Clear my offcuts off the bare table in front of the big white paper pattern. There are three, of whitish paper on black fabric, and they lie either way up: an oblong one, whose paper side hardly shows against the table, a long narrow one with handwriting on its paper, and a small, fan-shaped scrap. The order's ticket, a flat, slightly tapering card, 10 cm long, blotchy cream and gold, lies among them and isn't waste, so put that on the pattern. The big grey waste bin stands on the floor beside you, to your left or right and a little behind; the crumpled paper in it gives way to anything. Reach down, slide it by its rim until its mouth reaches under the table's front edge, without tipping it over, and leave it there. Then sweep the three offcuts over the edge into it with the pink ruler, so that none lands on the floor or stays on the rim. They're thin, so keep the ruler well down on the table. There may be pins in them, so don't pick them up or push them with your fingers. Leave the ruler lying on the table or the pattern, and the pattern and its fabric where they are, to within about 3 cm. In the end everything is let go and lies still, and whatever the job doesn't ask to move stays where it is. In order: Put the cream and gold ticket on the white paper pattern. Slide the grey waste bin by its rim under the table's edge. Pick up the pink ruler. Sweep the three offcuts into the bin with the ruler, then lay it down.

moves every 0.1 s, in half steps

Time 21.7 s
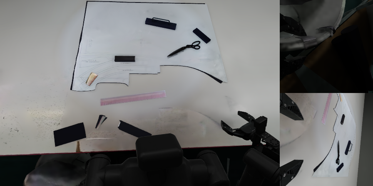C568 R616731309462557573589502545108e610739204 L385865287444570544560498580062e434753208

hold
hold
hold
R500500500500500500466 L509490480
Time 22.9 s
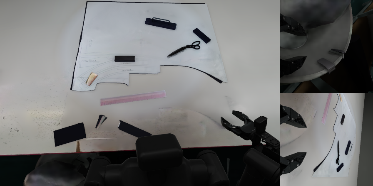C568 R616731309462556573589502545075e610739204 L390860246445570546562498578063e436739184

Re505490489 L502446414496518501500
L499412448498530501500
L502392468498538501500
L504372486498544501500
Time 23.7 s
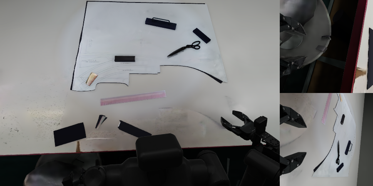C568 R616731309462557573589502545075e611738203 L393817236476572565594500535063e416692171

R471514515496490493500 L503360497497548503500
R438530531490478483500e543468511 L507362498495550503500
R414542545486468476500e568456531 L507364498495550503500
R393552552482460473500 L518376511498552506500e522392526
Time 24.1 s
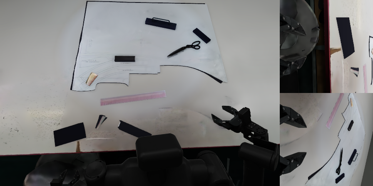C568 R604737317459567562580493560075e621731209 L396785237503572569600501495063e410661181

R388556555483460471500 L525388521501552511500e535414516
R384554554483458469500 L538402543509552515492
R384552554483458469500 L553412557512556518492
R390550556483460469500 L569428574517560521494
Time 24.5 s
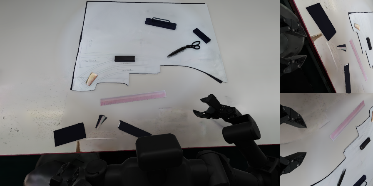C568 R581749329461582542558486580075e636720235 L406766246522570568589514457056e416649183

R393548559483460469500 L581440585521562522500
R394546563484458467500e485416705 L587446595523562523500e514502487
R388550572483456462500e447428718 L588446598524562525500e508512484
R377560581481450454500e412426733 L589446602526562526500
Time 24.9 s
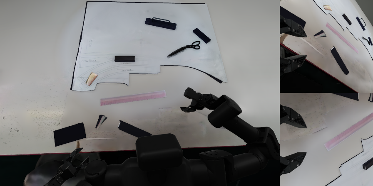C568 R564756336464589527539488591075e635711264 L424756264541565564558535427055e417648183

R364568592481444447500e373414746 L591446601527562524500
R356574600479436439500e337398749 L590448596525562523500
R353576610481432431500e302386739 L589450592523562523500
R372570609486434428500e291384705 L577458576522552520500e449542522
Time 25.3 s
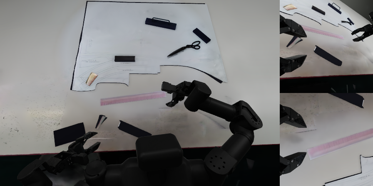C568 R543765344469595509517496599075e621707288 L440747281555564554521552417055e410652186

R398558605491440431500e290394660 L562464562518542517500e453544521
R441534584499458448500e340420598 L540474544513528512500
R475510549503482474500 L527480530509518506500
R495504517500496492500 L511492513503508503500
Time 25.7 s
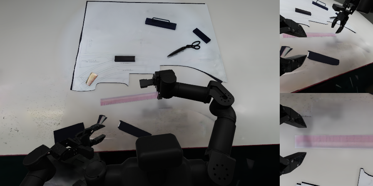C568 R528774358499600500487500599075e592694309 L450742290560564547498560420055e402658190

R497502505 L505496505
hold
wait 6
L500498500e501502498
Le499508496
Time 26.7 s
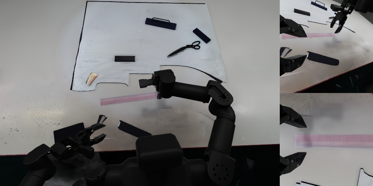C568 R528774359500600500486500599075e591694310 L450742291561564547497561421055e402659190

L499496504503500497500e498516493
L501494504503500495500e496526491
L501494504504502493500e495536486
L504492507506502491500e493546486
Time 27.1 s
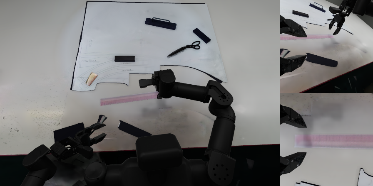C568 R528774359500600500486500599075e591694310 L451741291563561548499563422055e401665188

L506492510506502491500e494554484
L508490508507504489500e493560486
L512490509509506488500e492566490
L514490510509508488500e493572494
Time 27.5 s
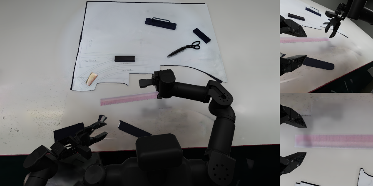C568 R528774359500600500486500599075e591694310 L453739293569554548500567425055e400677186

L518490511509510490500e492578498
L521488514511512489500e493582504
L527488513511514489500e492584514
L530490512511516490500e492584523
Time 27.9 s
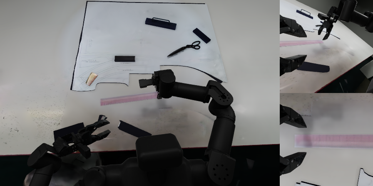C568 R528774359500600500486500599075e591694310 L458737295577545544498571430055e398693188

L532488513513520491500e492584531
L534490513514524493500e489582541
L534492513516524496500e491578549
L536494512515526500500e492572554
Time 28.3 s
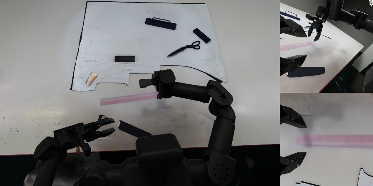C568 R528774359500600500486500599075e591694310 L464736296585539536491577437055e396707195

L534496511514528502500e492566562
L532496511515528504500e490558570
L530498512514528508500e491548572
L526500511514530510500e490540576
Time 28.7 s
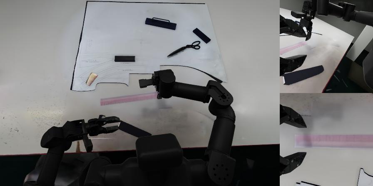C568 R528774359500600500486500599075e591694310 L472736298589541519474582449055e394719210

L522502512515530512500e492532578
L515504514517528515500e492522577
L508506517516526519500e493512575
L502508517515524521500e491506572
